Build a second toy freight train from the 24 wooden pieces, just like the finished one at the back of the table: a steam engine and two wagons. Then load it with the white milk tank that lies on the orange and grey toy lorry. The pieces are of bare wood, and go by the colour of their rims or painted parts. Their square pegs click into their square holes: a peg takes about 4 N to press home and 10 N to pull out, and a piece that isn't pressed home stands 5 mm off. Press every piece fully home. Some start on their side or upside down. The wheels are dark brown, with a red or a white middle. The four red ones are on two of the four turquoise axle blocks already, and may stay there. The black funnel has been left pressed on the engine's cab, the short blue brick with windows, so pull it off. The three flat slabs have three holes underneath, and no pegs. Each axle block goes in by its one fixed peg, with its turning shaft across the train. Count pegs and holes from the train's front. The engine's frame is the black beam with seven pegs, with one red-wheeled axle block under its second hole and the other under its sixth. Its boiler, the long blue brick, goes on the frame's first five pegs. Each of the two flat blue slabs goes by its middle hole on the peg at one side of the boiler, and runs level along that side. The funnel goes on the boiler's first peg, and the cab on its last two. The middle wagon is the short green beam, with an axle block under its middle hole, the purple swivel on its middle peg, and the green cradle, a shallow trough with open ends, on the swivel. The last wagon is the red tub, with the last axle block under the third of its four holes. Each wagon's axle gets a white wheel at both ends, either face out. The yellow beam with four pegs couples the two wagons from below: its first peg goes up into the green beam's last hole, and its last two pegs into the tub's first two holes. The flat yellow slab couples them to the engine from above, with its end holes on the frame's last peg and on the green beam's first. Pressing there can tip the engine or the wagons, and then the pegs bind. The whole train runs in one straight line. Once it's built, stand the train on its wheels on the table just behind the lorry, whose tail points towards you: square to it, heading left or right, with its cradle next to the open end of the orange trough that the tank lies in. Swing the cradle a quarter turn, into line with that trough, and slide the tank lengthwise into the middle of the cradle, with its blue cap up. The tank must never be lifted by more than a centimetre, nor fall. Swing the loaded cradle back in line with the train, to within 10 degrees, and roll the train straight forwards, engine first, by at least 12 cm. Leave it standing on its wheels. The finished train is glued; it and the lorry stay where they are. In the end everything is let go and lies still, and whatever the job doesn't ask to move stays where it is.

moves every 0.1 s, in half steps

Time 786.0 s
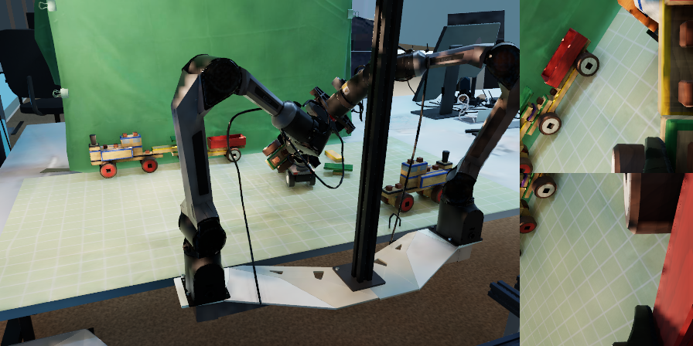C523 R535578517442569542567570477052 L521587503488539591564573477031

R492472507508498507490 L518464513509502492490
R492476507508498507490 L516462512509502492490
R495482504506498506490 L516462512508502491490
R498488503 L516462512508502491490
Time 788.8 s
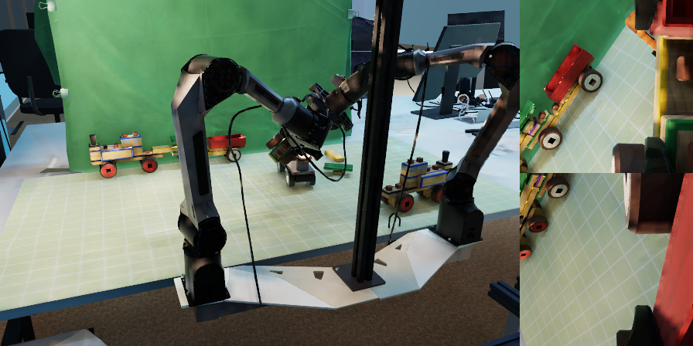C523 R534576517440567544566572480052 L522583507491536593567571479031

R500492500 L507502508
R500494500 L508502507
R500496500 L508502507
R500496500 L508504507
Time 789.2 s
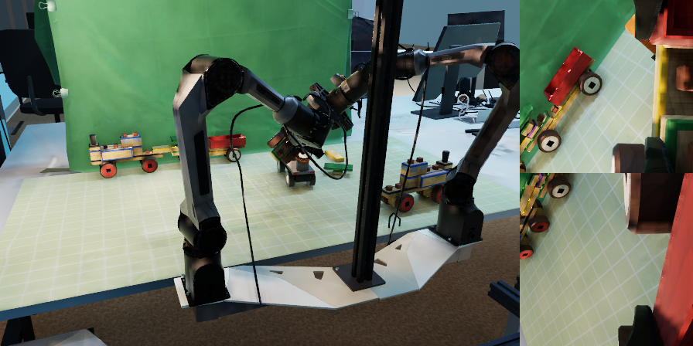C523 R534576517440567544566573480052 L523582508491536593568571479031

R500496500 L506504506
R502496501 L502506504
R502496501 L502508501
R502496501 L502508501
L502506501
L502506501
L502508501
L502508501
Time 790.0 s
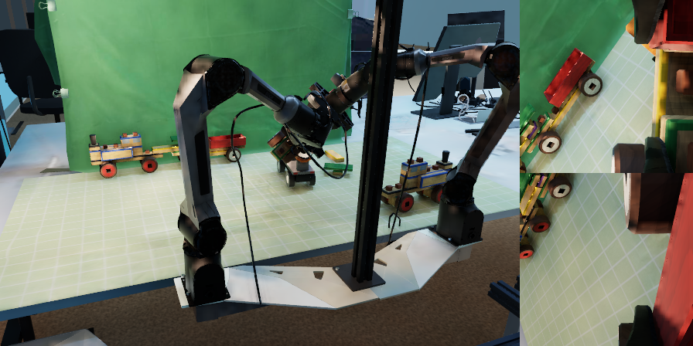C523 R534576517439566544566573480052 L524582508491535593567571480031

L502506501
L502508501
L502508501
L502508501
L502506501
L503508502
L503508502
L502508504
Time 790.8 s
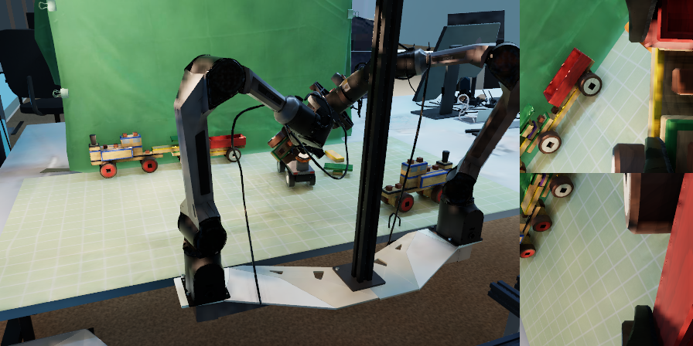C523 R534575517439566544565573480052 L524582508491536593567571479031

L500508504
L500508504
L500508504
L500510504
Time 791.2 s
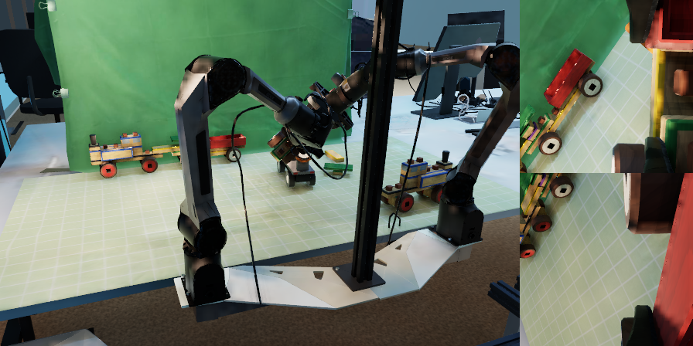C523 R534575517439566544565573480052 L524583509491535593567571479031

L500510504
L500512504
L500512504
L501510503
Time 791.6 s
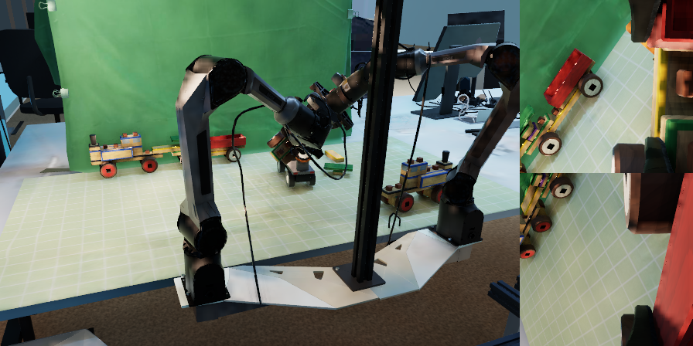C523 R534575517439566544565573480052 L523583510491535593567571480031

L499510502
L500510500
L500510500
L500510500
L500510500
L500510500
L500510500
L500510500
L500510500
L500508500
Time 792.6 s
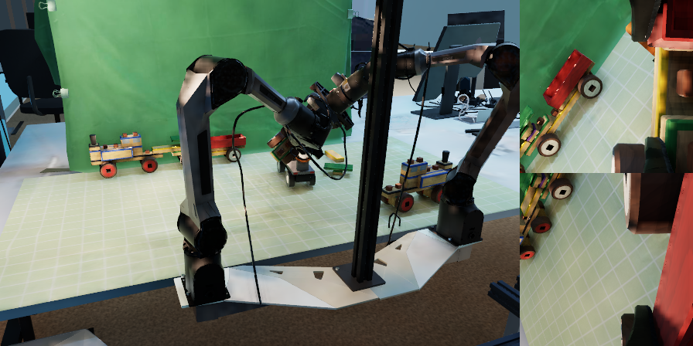C523 R534575518439566544565573480052 L524583510491535593567571480031

L499508497
L499506497
L498506499
L498506499
L498506499
L499506497
L499506497
L498506499
L498506499
R498496496 L495508501498498503490
R495492493499498502490 L490510506499498506490
R494490490 L486514508499496506490
R493486489500498504490 L481518512497494505490
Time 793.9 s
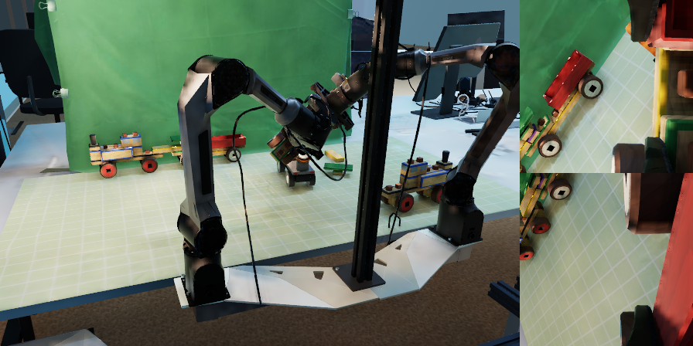C523 R534576518440567544565573480052 L523584511490535593566572480031

R492482486499496506490 L477520512498492503490
R491480483500496507490 L477522512497490501490
R490480485500496507490 L476520509497490501490
R490480485499496506490 L477518507497490501490
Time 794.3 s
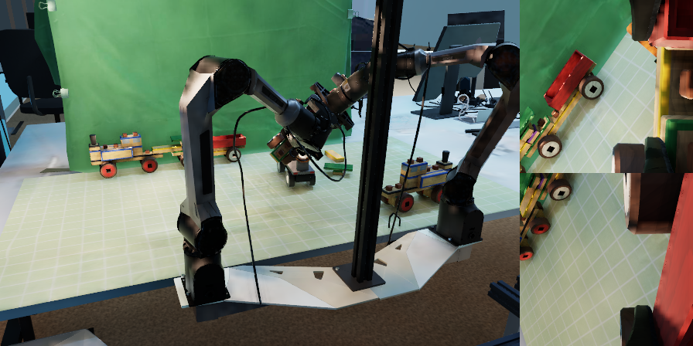C523 R535576518440566544566573480052 L523584511490534593567572481031

R489480482499496506490 L475518506494494506490
R489482482499496506490 L475518506494496510490
R488480484498496508490 L476518505494496510490
R488480484499496506490 L476518505494496510490
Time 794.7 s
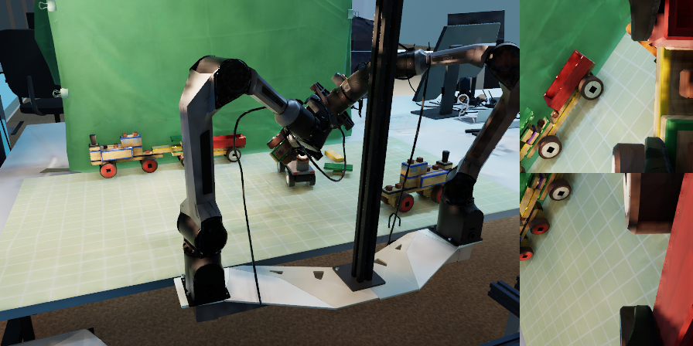C523 R535576518440567544566573480052 L523584512491534593566572480031

R488480484500496507490 L477518503494494506490
R488480484500496507490 L480518502495494504490
R492486491500498504490 L486512501497494501490
R496492495500500504490 L491506499498496499490
R496492495 L491506499
R497494498499500502490 L495504497499500502490
R497498501 L498500496
R497498501500500500490 L499498497498502503490
R498502503 L503494495500502500490
R500504507501502498490 L506492494502502497490
R500506507 L506490494
R500506507 L506490494501504498490
R500506507 L506490494
R499506506 L506490494
R499506506 L506490494
R499506506 L506490494
R499506506 L505490496
R500506507 L506492497
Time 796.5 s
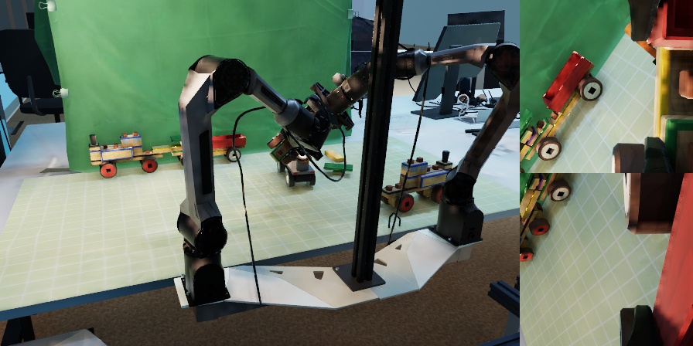C523 R535576518440567544566573480052 L523584511491535593566572480031

R500506507 L506492497
R501506505 L508492498
R501506505 L506492497
R501506505 L506492497
R500506507 L508494498
R501506505 L508494498
R501506505 L508494498
R501506505 L500498500500498500490
R501506505 L494504503499496502490
R501506505 L494504503
R501506505 L495502501
R501506505 L495502501500498500522
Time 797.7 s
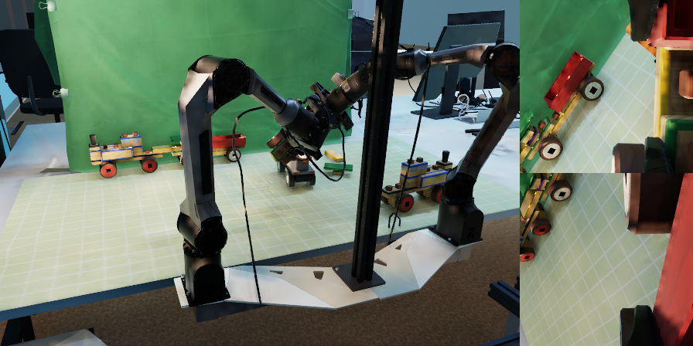C523 R534576518440566544565573480052 L523584512491535593566572480034

R502506504 L495502501500498500522
R502506504 L495502501500496500515
L495504501
L495504501
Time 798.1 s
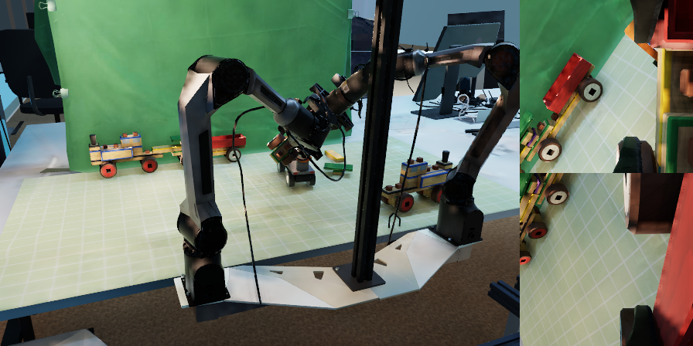C523 R535577519441567545566572479052 L524584511492535594566572479052

L492504502
L492504502
L495498485
L497494473
L494492466499496502500
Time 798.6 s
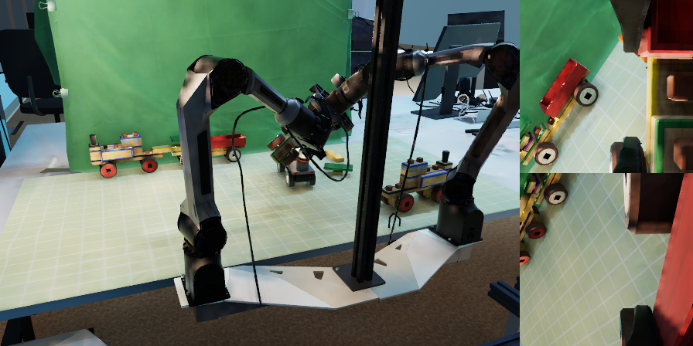C523 R535577519441567545566572479052 L526583509494534594566572478052

L485496475499492502500
L481500477498492503500
L480502479498490503500
L482500480498492503500
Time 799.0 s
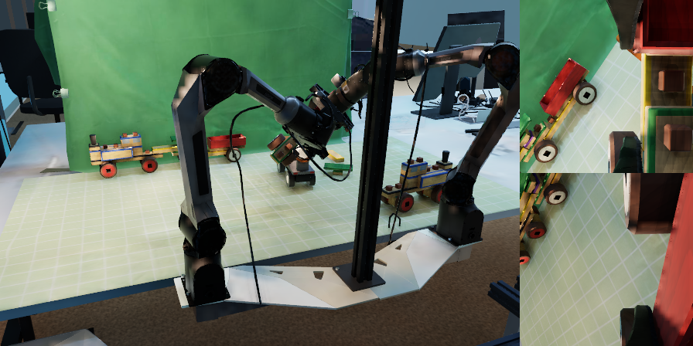C523 R535577519441567545566572479052 L527581505495534594566571477052

L481502482498490503500
L481502482498490503500
L480502483500490504500
L481502484500492504500
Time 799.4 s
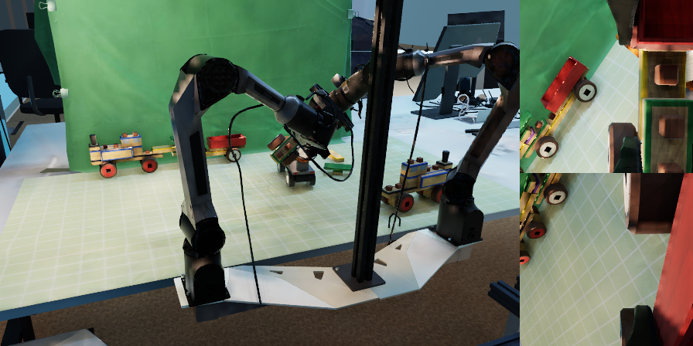C523 R535577519441567545566572479052 L527580502495534594566571478052

L480504491500492504500
L480506495498492503500
L479508500498490503500
L479508500498490503500
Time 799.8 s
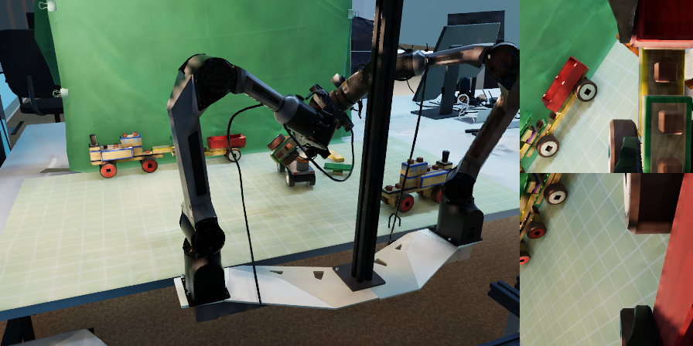C523 R535577519441567545566572480052 L527580501495534594566571478052

L481508501498492503500
L481508501500492504500
L481508501500492504500
L481508501498492503500
L481508501498492503500
L483506502500492504500
L483506502498492503500
L483508502499492502500
L483508502499492502500
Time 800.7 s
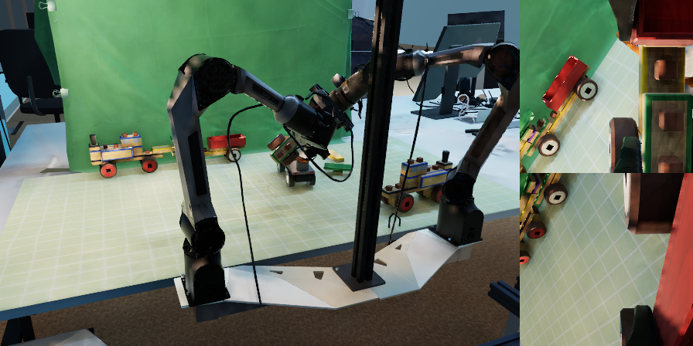C523 R535577519441567545566572480052 L526580501494535594566572477052

L483506502499492502500
L483506502499492502500
L460490493502490497500
L436472486503488490500
L432468486503488490500
L419476488501482491500
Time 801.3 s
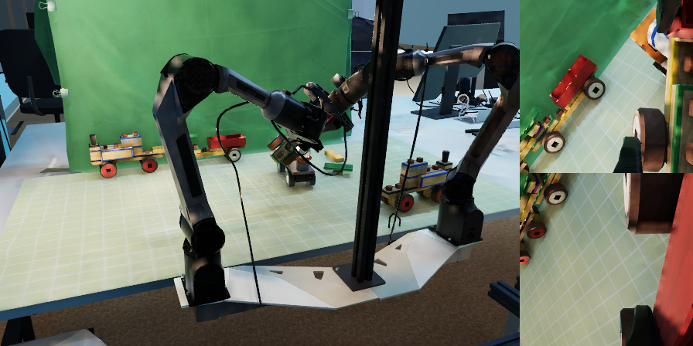C523 R535577519441567545566572480052 L521574499496533594570568479052

L407486492497478494500
L396492492494476494500
R498496496 L392504495489472496500
R496492491499498502490 L391518497483468497500
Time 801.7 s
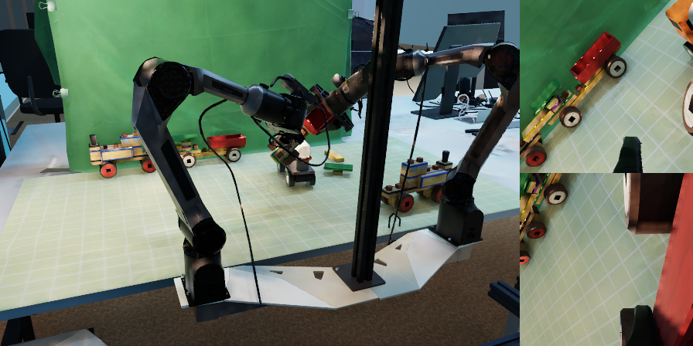C523 R535577519441567545566572480052 L507571498489535593576564485052

R494490490 L399526499480468498500
R495490493 L400532497478468499500
R497494494 L400534493475468495500
R499494497 L413534491475472495500
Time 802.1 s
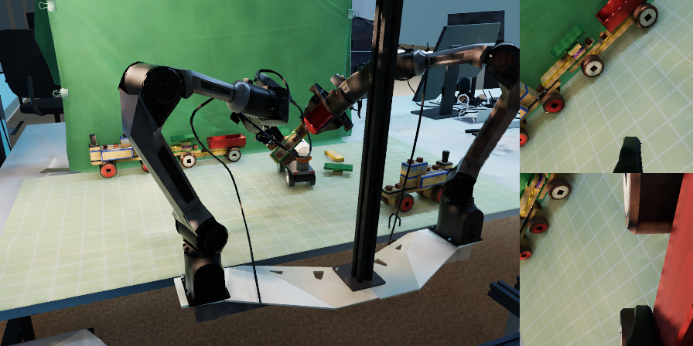C523 R534576518440567544566572481052 L492574497475544586579560492052

R492466507500502504490 L416536486475472492500
R482440515500504507490 L414536480476472490500
R479432516502504508490 L426532480478476490500
R477428516500504507490 L432530477479478488500
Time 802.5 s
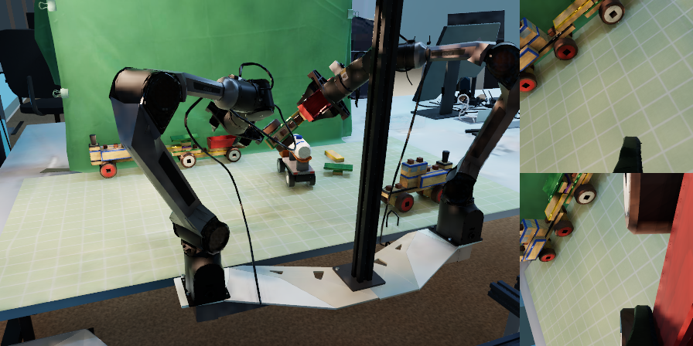C523 R532566520437562547562576483052 L479577495466554577583556497052

R479432516500504504490 L439530474480478486500
R478428517500506504490 L436530470481476484500
R486450513 L453524477484482488500
R487448511498504503490 L457522475486484487500
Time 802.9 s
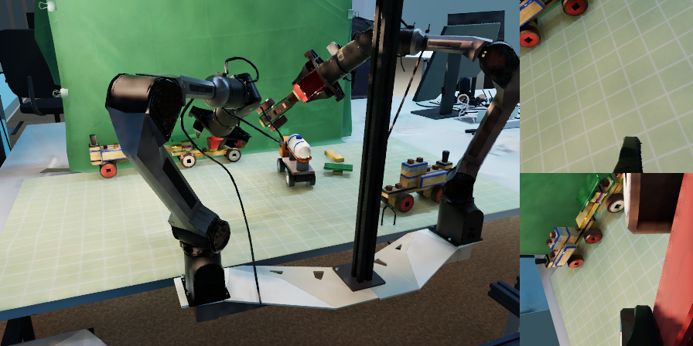C523 R528554522435558549559579483052 L470579491463562569587550502052

R488440512500506504490 L457522470487482483500
R487426514500506507490 L452520467487480479500
R489444510499504506490 L464520474488484484500
R492442509500504504490 L469516473491484483500
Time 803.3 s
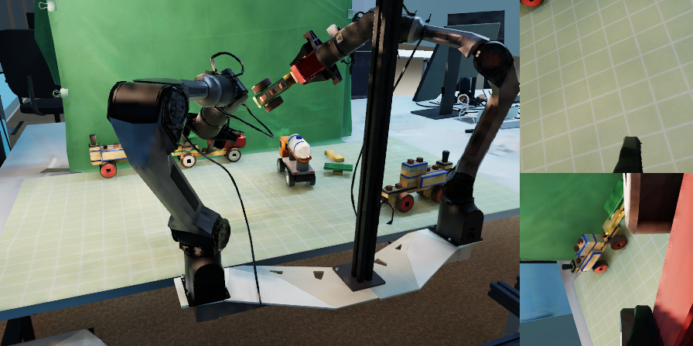C523 R527543524434554552554582484052 L463581487462569562590542508052

R493438508500504504490 L470514471493484480500
R493426508499504506490 L464512467495480476500
R497444505499504506490 L475510476495486481500
R501444503499504506490 L481506477499486478500
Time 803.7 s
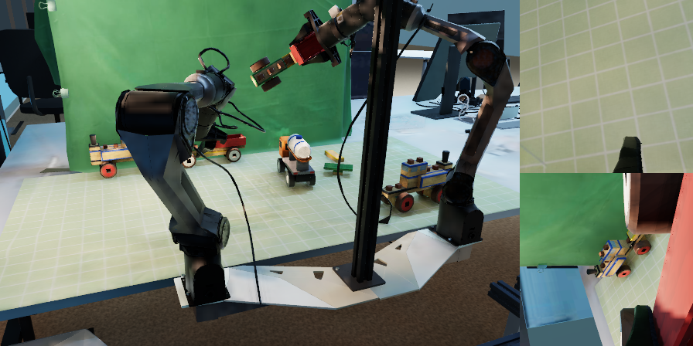C523 R526531526433550554550585484052 L458582482463573557593534516052

R502440501499504506490 L480502475501486478500
R503428502499504506490 L477496473505482475500
R502444501499502506490 L483498481505488480500
R499450497509496496490 L487492483509488480500
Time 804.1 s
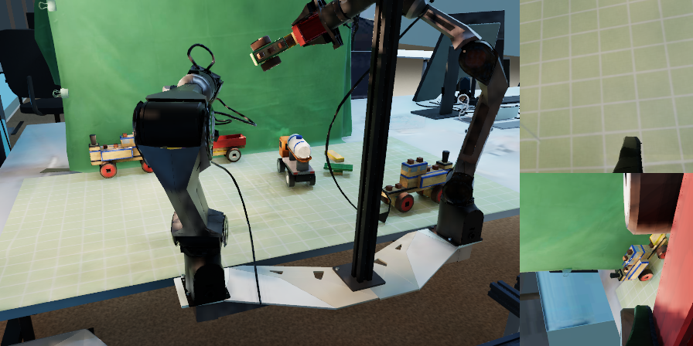C523 R527519526431546557546588485052 L454581477467576556594523525052

R496450495517490487490 L487486483514486480500
R486478496521484475490 L491488488512490484500
R480506498526480467490 L498494496506494490500
R473534498527478462490 L501498503501498494500
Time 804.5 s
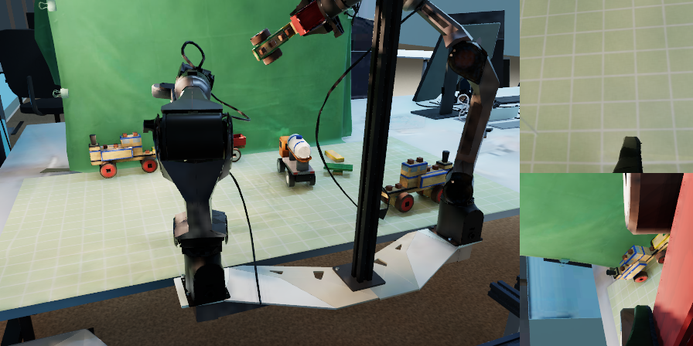C523 R526514525431546556556583501052 L452579475468574559594516531052

R469548501526478460490 L501502505
R470552499526476460490 L501500505
R471554497526476460490 L501500505
R471558497526476460490 L501500505
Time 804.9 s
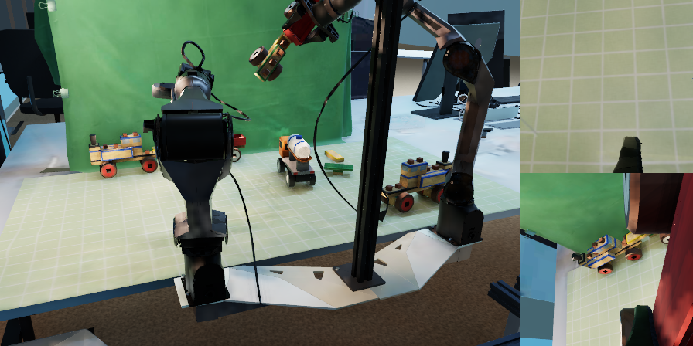C523 R522521525433551554570568521052 L452579475468574559594516531052

R471556497525476461490 L501502505
R471556497525474461490 L501502505
R471554497525474461490 L501500505
R473552496527472462490 L501500505
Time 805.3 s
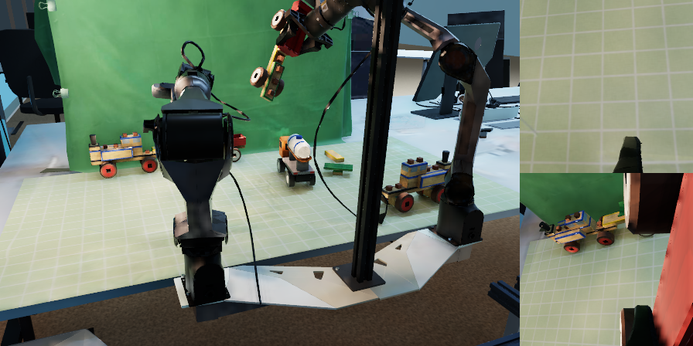C523 R518529524437557552577549541052 L452579475468574559594516531052

R475552495526472464490 L501502505
R475552495526472464490 L501500505
R474550494525472466490 L501502505
R474548494525470466490 L503500506
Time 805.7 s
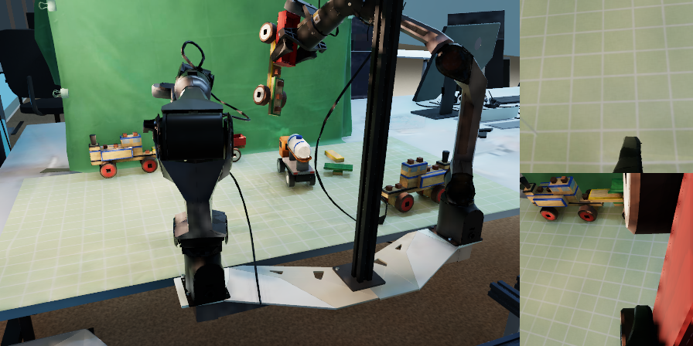C523 R515536522440562550576527559052 L452579475468574559594516531052

R475548492525470466490 L503500506
R476548493525470466490 L501502505
R477548491525470466490 L501502505
R484536495517480475490 L501502505
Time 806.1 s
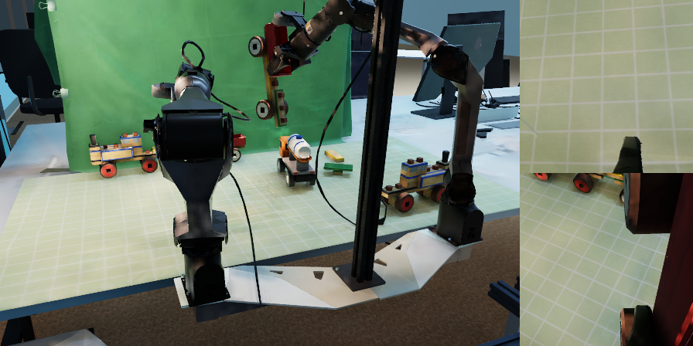C523 R512543521443566549568505573052 L452579475468574559594516531052

R484534495515480479490 L501502505
R487532495514482480490 L501502505
R487532495514482480490 L501502505
R489524496509488484490 L501502505
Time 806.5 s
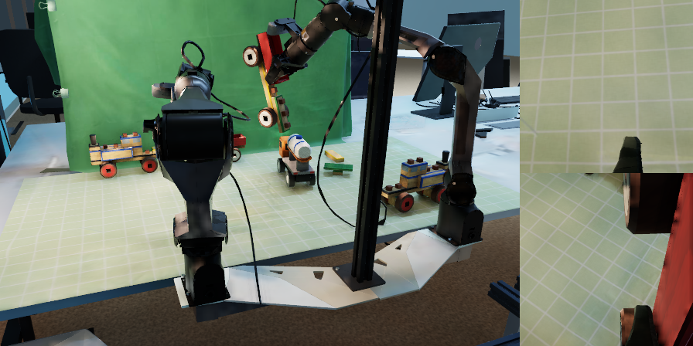C523 R511547520445568548560493580052 L452579475468574559594516531052

R490522497508488486490 L501502505
R492522498507490488490 L501502505
R492522498508488486490 L501502505
R490524497508488486490 L501500505
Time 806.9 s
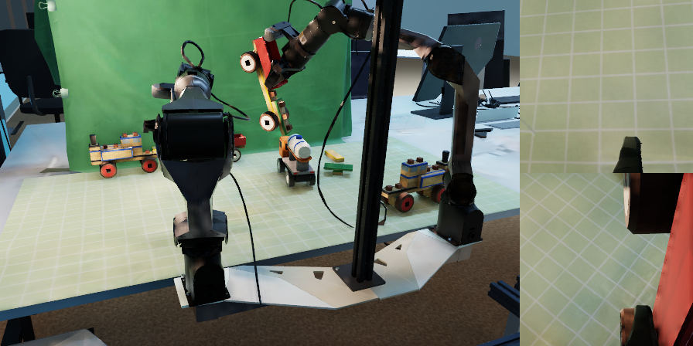C523 R510549519446569547554485583052 L452579475469574559594515531052

R489526496508488486490 L502500504
R492520498506492490490
R494514499504496493490
R496510500
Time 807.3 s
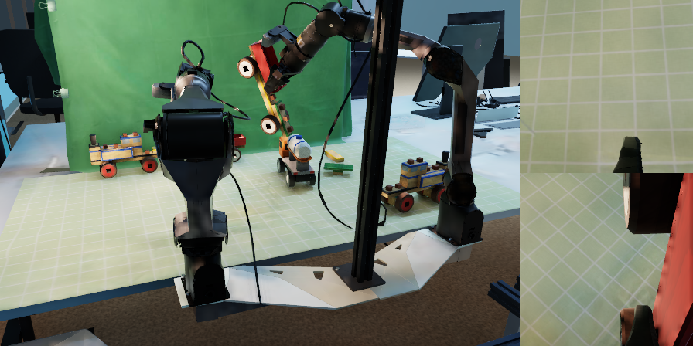C523 R510551519447570547549480585052 L452579475469574559594515531052

R496508500
R496508500
R496508500
R496508500
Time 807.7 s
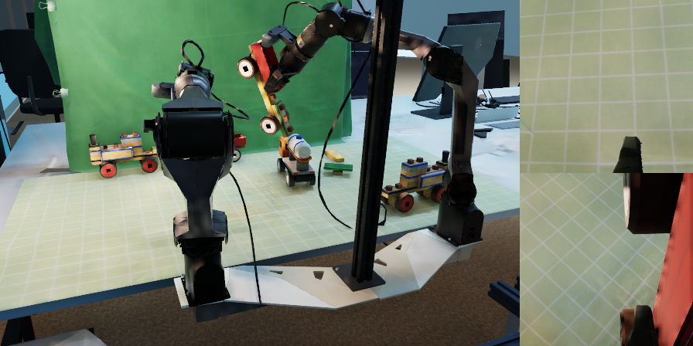C523 R510551519447570547549480585052 L452579475469574559594515531052

R497508501
R497508501
R497504501
hold
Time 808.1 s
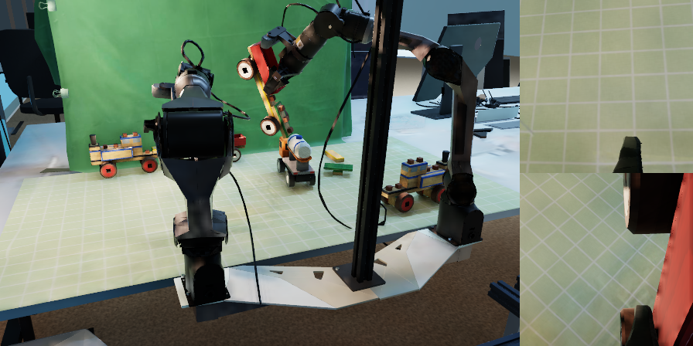C523 R509552519447571547548479585052 L452579475469574559594514531052

R495516497506490490490
R491528492514478480490
R488538488519470472490
R487546486521466468490
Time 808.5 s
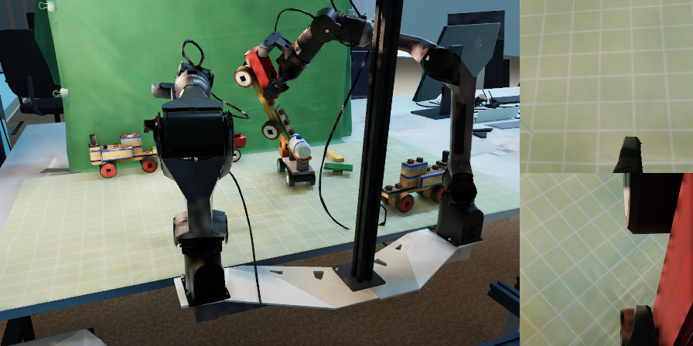C523 R508556518449573546536469588052 L452579475469574559594514531052

R489546487521466468490
R491544488521466468490
R491542488523466469490
R491542488523466469490
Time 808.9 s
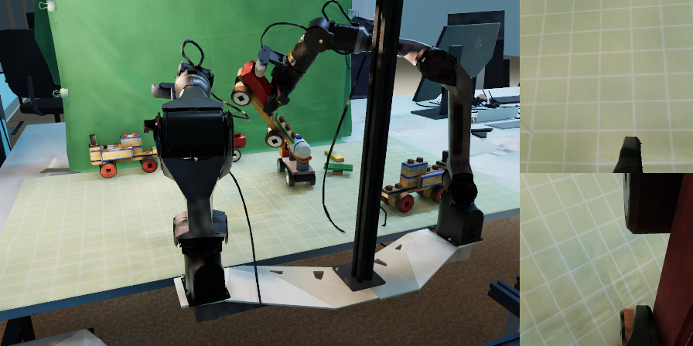C523 R507563515453576545511455588052 L452579475469574559594514531052

R492542486520464470490
R492542486520464470490
R495542485520464470490
R495542485520464470490
